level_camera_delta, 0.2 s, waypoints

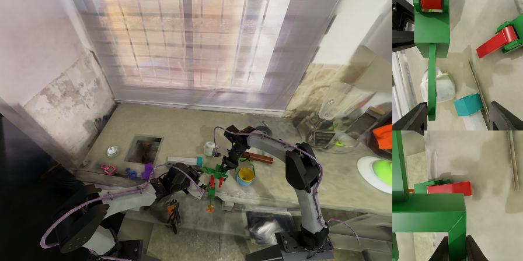R 134 788 402, -46 83 -31, 20 44 88, 9. L 13 747 344, 65 58 50, -36 81 -47, 46. Camera 875, 0 77 64, 100 0 0

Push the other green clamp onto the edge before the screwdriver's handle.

R492502499497498505491 L509479491506510493501
